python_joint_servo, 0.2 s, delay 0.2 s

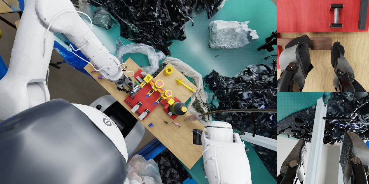R joints -110 76 86 -115 -61 -35 12, 415 -425 285, 27 -48 -83, 76 64 -12, 51. L joints 157 68 -116 -114 14 0 0, 270 74 87, -2 -50 -87, -100 2 1, 29. Camera 241 -31 985, 6 6 -100, 69 -73 0
right.servo_j([-1.926, 1.326, 1.499, -2.015, -1.070, -0.618, 0.210])
right.gripper.move(0.051)
left.servo_j([2.732, 1.181, -2.017, -1.997, 0.253, 0.002, 0.000])
left.gripper.move(0.029)

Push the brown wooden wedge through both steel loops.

left.servo_j([2.731, 1.184, -2.020, -1.972, 0.249, -0.018, 0.004])
left.gripper.move(0.000)
